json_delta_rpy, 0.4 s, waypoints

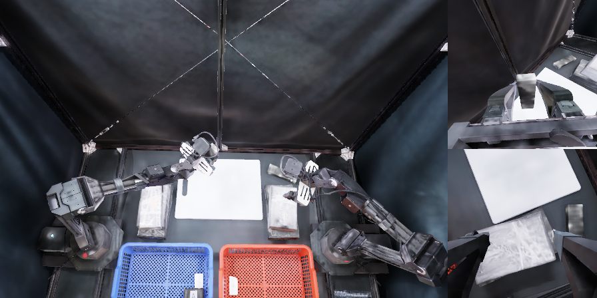R 171 -251 238, 18 44 -88, 93 -37 0, 60. L 325 28 198, 66 -58 -48, -68 -72 -8, 41. Camera -211 -1 1255, 46 -2 -89, 1 -100 3

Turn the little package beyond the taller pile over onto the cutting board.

{"right": {"position": {"x": -0.1, "y": 0.1, "z": -0.2}, "rotation": {"roll": -0.1, "pitch": 0.1, "yaw": 0.1}}, "left": {"position": {"x": -9.3, "y": -72.1, "z": -37.8}, "rotation": {"roll": -17.0, "pitch": -14.6, "yaw": 7.0}, "grip": 0.58}}
